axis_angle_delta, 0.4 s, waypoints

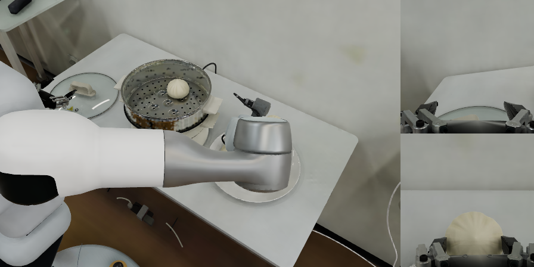R 685 -323 94, 79 1 -61, 1 -100 1, 68. L 366 347 160, 94 27 -22, 22 -95 -23, 90. Camera -96 -581 966, 53 38 -76, 58 -81 0

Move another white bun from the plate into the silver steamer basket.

right position: 0.3 -0.4 3.3; rotation: 0.09 -0.91 -0.41 0.9; gripper: 6.0
